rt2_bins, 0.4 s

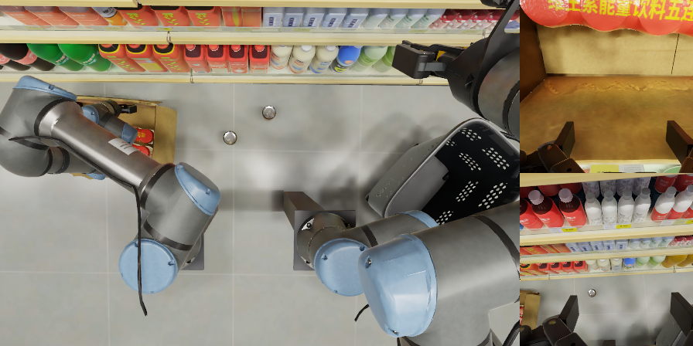R 375 -259 30, 47 -1 -88, -1 -100 0, 88. L 417 537 -941, 25 -2 -97, 6 100 -1, 87. Camera 231 -10 503, -6 -2 -100, 1 -100 2

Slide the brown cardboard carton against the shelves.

0 128 128 128 128 128 128 0 144 135 130 129 129 136 0
